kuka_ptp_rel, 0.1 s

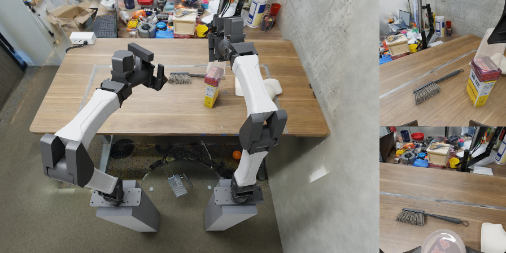R joints 9 103 111 -39 0 0, 494 -173 302, 85 13 -52, 16 -99 0, 59. L joints -16 83 73 -10 19 7, 413 75 266, 76 -56 -33, -60 -80 0, 74. Camera -185 -34 861, 52 -2 -85, -2 -100 1

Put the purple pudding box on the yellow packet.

R: PTP_REL {A1 -0.05, A2 0.10, A3 0.25, A4 -0.18, A5 -0.08, A6 0.04}
R: GRIP(18.3)
L: PTP_REL {A1 -0.05, A2 0.00, A3 0.04, A4 -0.03, A5 -0.03, A6 -0.01}
L: GRIP(73.7)
